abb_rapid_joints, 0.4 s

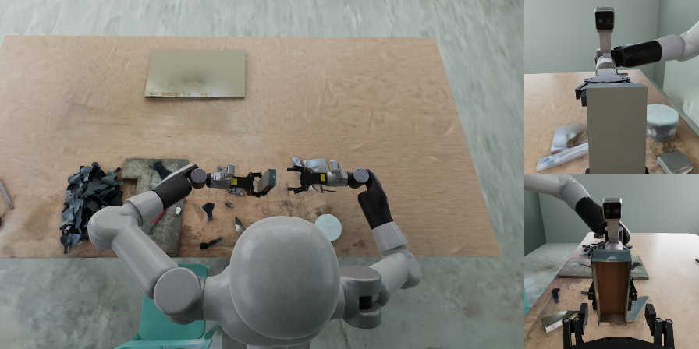R joints 22 47 -30 -84 50 -7 72, 391 -95 209, 1 100 -1, 100 -1 1, 69. L joints -76 47 111 -85 -68 -24 -43, 388 9 148, -3 -97 -24, -100 3 -1, 59. Camera 55 36 1179, 34 -2 -94, -2 -100 2
T_ROB_R: MoveAbsJ [22.0,46.9,-30.0,-83.6,50.5,-6.7,72.4], vmax, fine, tool0;
T_ROB_R: g_MoveTo 69.4;
T_ROB_L: MoveAbsJ [-75.6,46.9,111.3,-84.7,-68.0,-23.7,-43.5], vmax, fine, tool0;
T_ROB_L: g_MoveTo 58.7;

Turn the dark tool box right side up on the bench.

T_ROB_R: MoveAbsJ [23.8,44.5,-34.0,-86.4,48.9,-5.5,67.2], vmax, fine, tool0;
T_ROB_L: MoveAbsJ [-65.0,43.6,107.3,-74.1,-77.5,-38.2,-52.9], vmax, fine, tool0;
T_ROB_L: g_MoveTo 44.5;
